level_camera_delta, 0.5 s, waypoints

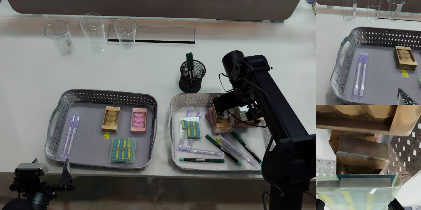R 307 764 423, 41 91 6, -15 0 99, 64. L -292 750 232, 3 24 97, 100 -6 -2, 88. Camera 870, 1 87 49, 100 -1 0

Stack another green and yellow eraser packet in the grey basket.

R490470495499500500494 L500500500
